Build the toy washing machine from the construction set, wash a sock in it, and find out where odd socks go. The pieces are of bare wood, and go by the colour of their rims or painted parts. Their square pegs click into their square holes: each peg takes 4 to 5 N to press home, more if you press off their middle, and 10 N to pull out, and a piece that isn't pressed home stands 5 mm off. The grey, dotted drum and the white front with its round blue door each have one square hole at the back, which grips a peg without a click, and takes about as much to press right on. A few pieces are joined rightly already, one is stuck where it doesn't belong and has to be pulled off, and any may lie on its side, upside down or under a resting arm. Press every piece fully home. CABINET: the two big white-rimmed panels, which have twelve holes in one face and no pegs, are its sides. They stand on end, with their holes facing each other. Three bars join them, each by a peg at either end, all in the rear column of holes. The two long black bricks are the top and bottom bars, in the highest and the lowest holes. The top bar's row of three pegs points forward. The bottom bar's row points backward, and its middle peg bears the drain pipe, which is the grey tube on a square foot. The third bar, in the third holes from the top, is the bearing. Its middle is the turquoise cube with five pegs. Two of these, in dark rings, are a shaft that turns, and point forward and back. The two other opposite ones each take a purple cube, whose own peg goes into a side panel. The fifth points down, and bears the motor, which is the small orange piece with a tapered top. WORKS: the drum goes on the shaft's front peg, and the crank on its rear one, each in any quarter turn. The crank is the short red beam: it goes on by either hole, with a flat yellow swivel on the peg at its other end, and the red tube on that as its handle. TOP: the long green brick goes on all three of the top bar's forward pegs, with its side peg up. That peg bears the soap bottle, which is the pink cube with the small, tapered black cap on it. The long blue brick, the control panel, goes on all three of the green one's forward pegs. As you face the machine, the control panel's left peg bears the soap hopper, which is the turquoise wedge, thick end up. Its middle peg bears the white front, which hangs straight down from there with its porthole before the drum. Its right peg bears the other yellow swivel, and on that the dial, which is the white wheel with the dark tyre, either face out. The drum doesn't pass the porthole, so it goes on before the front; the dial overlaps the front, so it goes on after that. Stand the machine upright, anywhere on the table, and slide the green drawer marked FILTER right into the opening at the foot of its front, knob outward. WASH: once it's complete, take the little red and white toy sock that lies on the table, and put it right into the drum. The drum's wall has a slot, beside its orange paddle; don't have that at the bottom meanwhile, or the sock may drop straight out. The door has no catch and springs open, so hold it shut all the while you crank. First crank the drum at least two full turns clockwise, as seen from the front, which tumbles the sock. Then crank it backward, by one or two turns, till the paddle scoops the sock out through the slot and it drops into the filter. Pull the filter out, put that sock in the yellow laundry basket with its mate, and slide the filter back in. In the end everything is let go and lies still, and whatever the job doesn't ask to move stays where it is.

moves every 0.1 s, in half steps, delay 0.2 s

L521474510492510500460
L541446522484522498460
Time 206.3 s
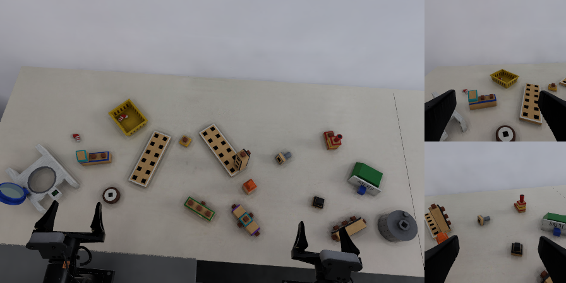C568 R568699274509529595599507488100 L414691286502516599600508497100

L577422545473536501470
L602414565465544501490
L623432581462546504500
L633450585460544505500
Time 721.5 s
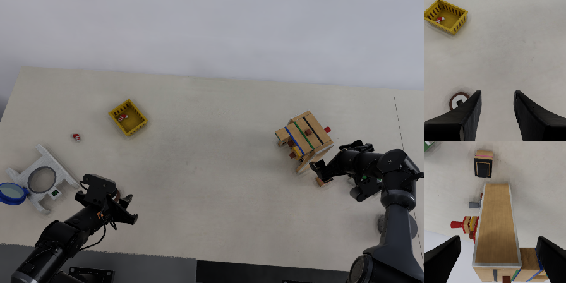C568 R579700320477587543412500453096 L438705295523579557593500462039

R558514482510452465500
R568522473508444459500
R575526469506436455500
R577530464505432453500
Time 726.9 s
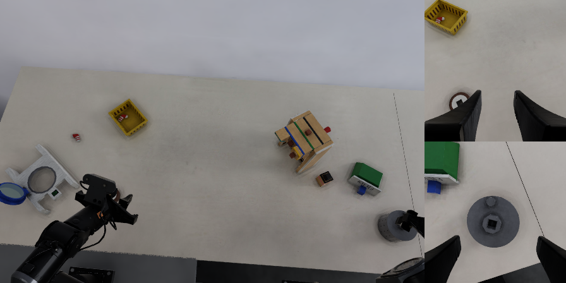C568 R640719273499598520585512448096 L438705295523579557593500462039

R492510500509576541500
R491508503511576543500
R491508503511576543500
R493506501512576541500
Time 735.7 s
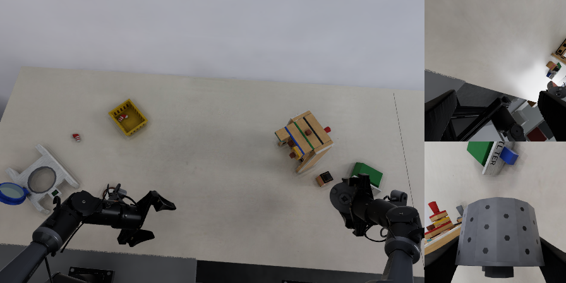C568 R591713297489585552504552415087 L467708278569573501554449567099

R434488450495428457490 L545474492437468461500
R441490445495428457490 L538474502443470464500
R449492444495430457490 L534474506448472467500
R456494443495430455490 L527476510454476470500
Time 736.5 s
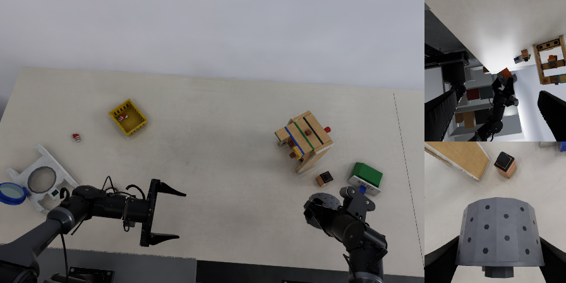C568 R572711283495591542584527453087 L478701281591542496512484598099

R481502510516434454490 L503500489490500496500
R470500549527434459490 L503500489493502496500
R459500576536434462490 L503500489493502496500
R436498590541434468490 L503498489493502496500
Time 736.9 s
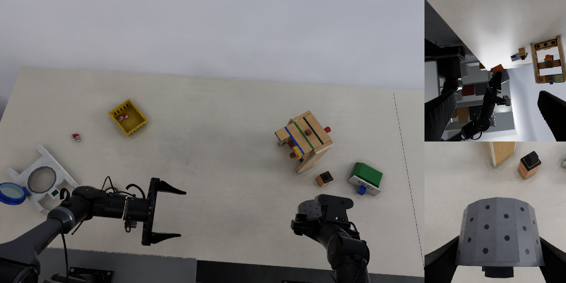C568 R567713280500590544599505491087 L479700281592540497509487599099

R421500594543434472490 L503498489493502496500
R400496581544434479490 L502498490493502496500
R386492572547432482490 L502498490493502496500
R371488550547432488490 L502498490493502496500
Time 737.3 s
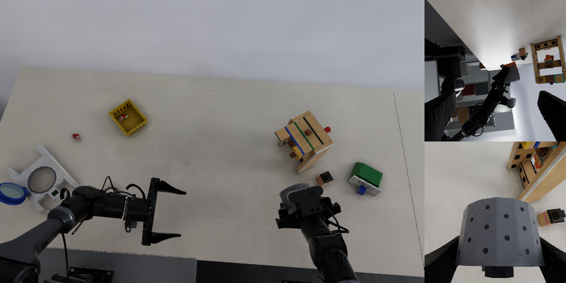C568 R557714294494579561595486528087 L479700281592540497509487599099

R359486536547432491490 L502498490494502497500
R351482511548432495490 L502498490494502497500
R349478493547434502490 L502500490
R346474468547434508490 L502500490
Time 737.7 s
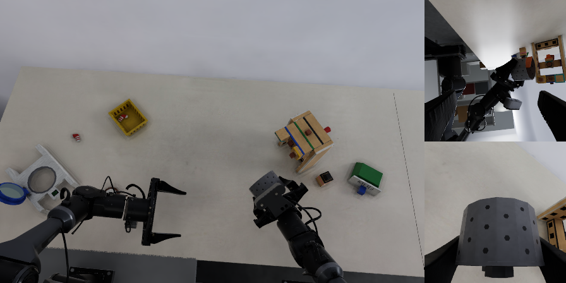C568 R535714302472564571574468558087 L479700281592539496509488599099

R344470448545432512490 L500500492
R350466426544432516490 L500500492
R360464410539432520490 L500500492
R385464408532442522490 L502500490
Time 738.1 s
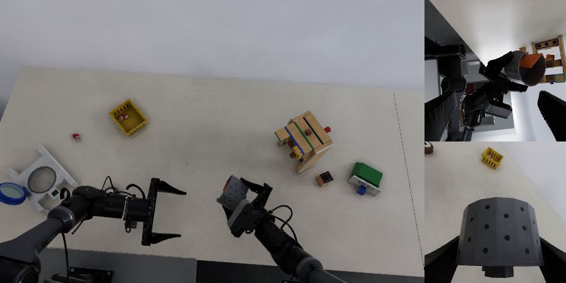C568 R510712297443546568550453573087 L479700281592539496509488599099

R407466409527450522490 L500500492
R444476440517468514490 L502500493
R475484469508484509490 L502500493
R493490487501494504490 L502502493
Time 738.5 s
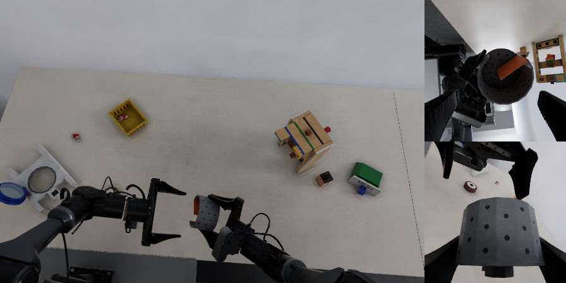C568 R492708283420529553530443577087 L479700281592539496509488599099

R497494494 L500502494
R499494496 L500502494
R499494496 L502500493
R499494496 L502500493
R499494496 L502500493
R499494496 L500500494
R499494496 L500500494
R499494496 L500500494
R499494496 L501502496
R499494496 L501502496
R499496496
R500496497
R500496497
R500496497
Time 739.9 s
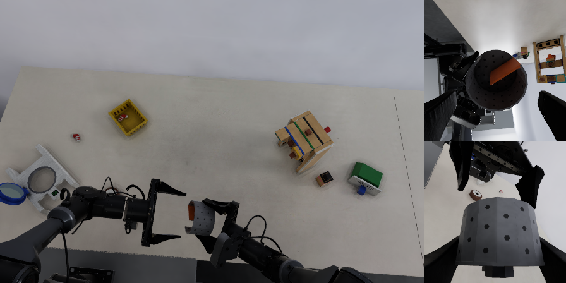C568 R490707281417526550528442576087 L479700280592539495510489599099

R500496497
R501496499
R501496499
R500494500
R500494500
R500494500
R500496500
R500496500
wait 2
L509508497500500497500
L516518493
L524518493
L525514498
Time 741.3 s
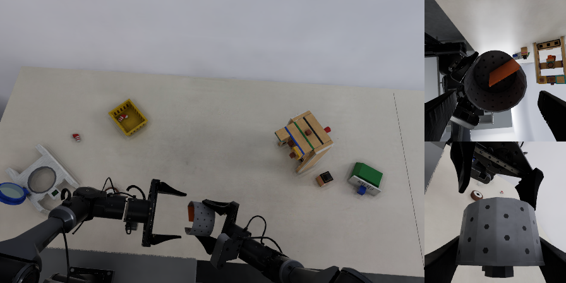C568 R490707280417526549527442577087 L479701280593537495509491599099

L525512503
L523514503
L515510504
L514510506
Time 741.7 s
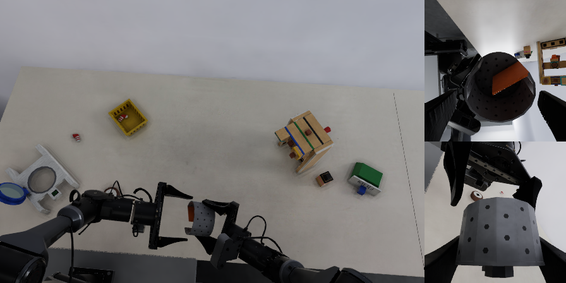C568 R490707280417526549528442577087 L484702279593536494509492599099

L515510504
L518510505
L517508506
L514506506
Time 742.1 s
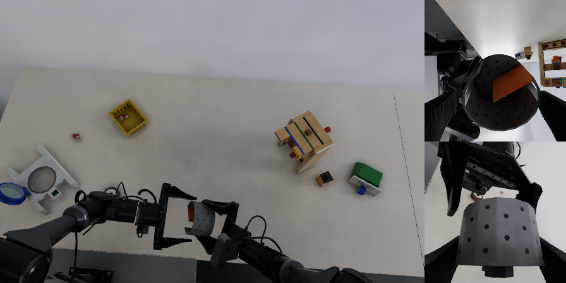C568 R490707280417526549528442577087 L486704278593536494509492599099

L510504507
L506504509
L503502509504500501460
L501502507504500501460
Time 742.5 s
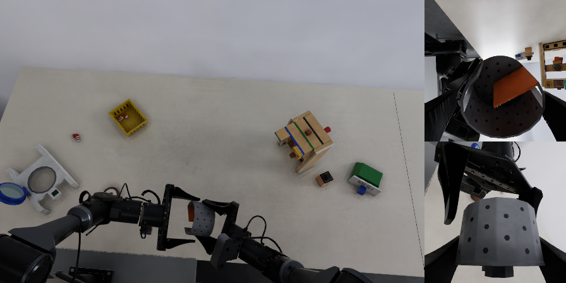C568 R490707280417526549528442577087 L488705278593536494509493599099

L503500503504502501460
L503500503504502501460
L503500503504502501460
hold
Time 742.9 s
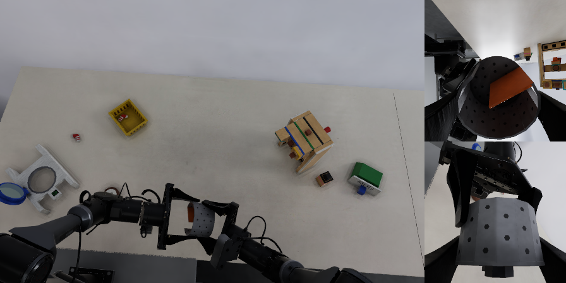C568 R489707280417526549527442577087 L488705279593536495508492599087

hold
hold
hold
hold
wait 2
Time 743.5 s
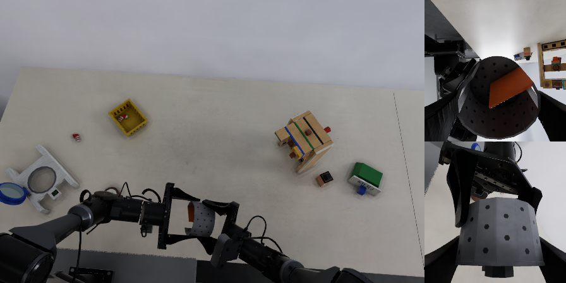C568 R490707280417526549527442577087 L488705279593536495509492599087

R499500499499500501514
R499500499499500501514
R500500500499500501512
hold
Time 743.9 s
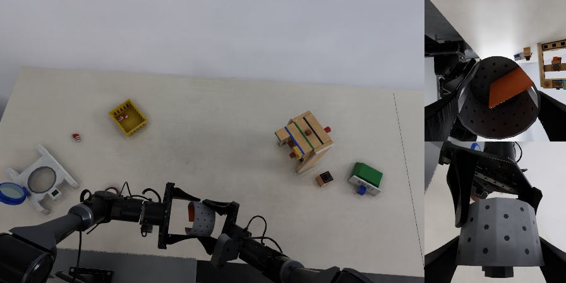C568 R490707280417526549528442577093 L488705279593537495509491599087

L499496499
L499496499
L499496499
L499496499
L499496499
L499496499
L500496497
hold
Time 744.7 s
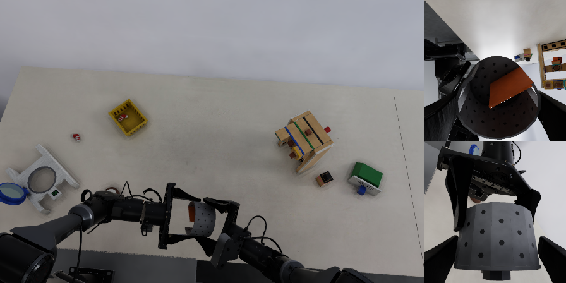C568 R490706280417525549528443577099 L488705279592538495510490599087

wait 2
R517510500496500493500
R533516502490502484500
R545524501488502479500
R551530495483500474500
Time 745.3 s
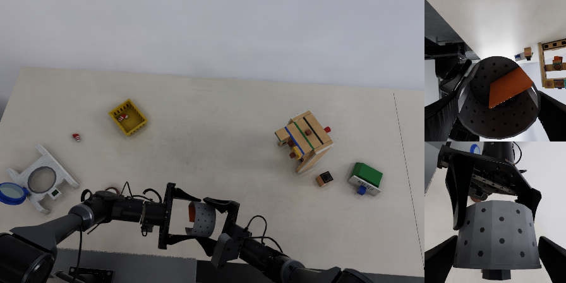C568 R490706280417526549527443577099 L489705279593537495510490599087

R537526495488500481500
R534522495488500484500
R534520498489502486500
R535518499489502486500
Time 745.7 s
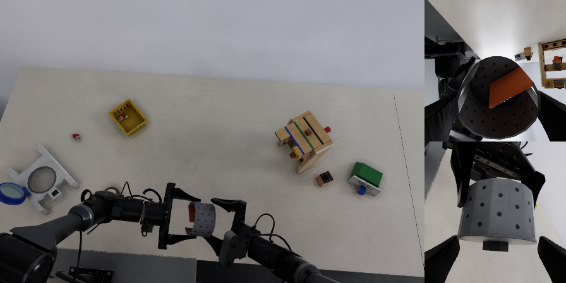C568 R496709280420538546521445581099 L488705279593537495510490599087

R530518496489502486500
R525516498490502487500
R524514499492502489500
R523512503493502490500
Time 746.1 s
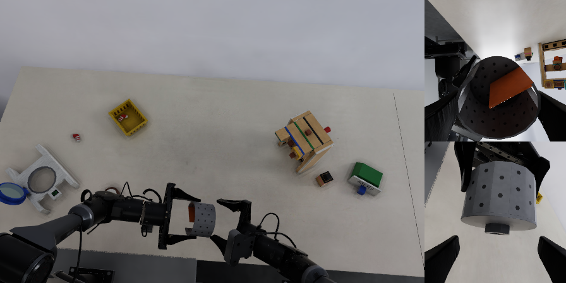C568 R501711279423545544517447583099 L488705279593537495510490599087

R521508505494502491500
R517504506496502493500
R511500506
R507498507
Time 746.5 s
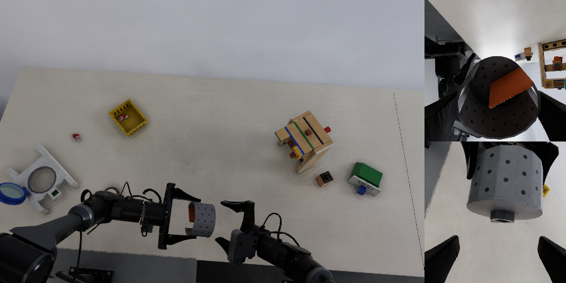C568 R504713278425551542514450585099 L488705279593537495510490599087

R504498507
R504496507
R506496509
R504496507
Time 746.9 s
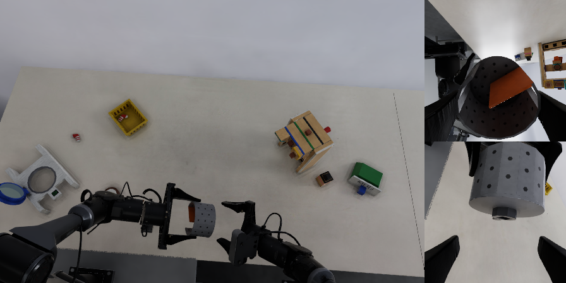C568 R505714278426553541512450586099 L488705279593537495510490599087

R503498509
R503498509
R504498507
R504498507
R504498507
R503498509
R503498509
R504498507
R504498507
R504498507
R503498506
R503498506
R503498506
R503498506
R503498506
R503498506
R503498506
R503498506
R501498504
R510470519513508504488 L495504489511510506490
R519440531524514507488 L489506477522518512490
R542408546537526509494 L478516466532526519490
R561392555542534509500 L469526466538530525490
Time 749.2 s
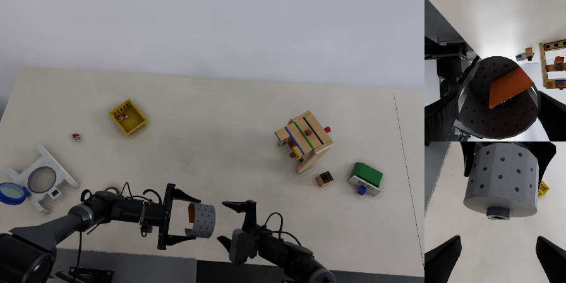C568 R505711279426550544514448584091 L488705278592538493512489599087

R590392566541548505500 L458536468546534530490
R609398572535556502500 L450542471552536533490
R629430581520566495500 L441544479557540536490
R642458586506570492500 L434546486560542536490
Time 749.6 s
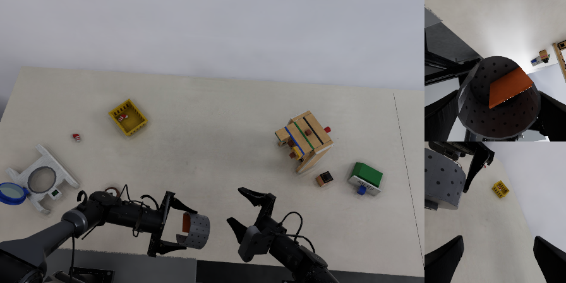C568 R515694288434534567531431565088 L483708272585551486531473591087

R653494580486574488500 L429542499564542538490
R660514570475574488500 L426540510566542536490
R658534550462570492500 L426532524567540538490
R656546535453566498500 L426528533567540538490
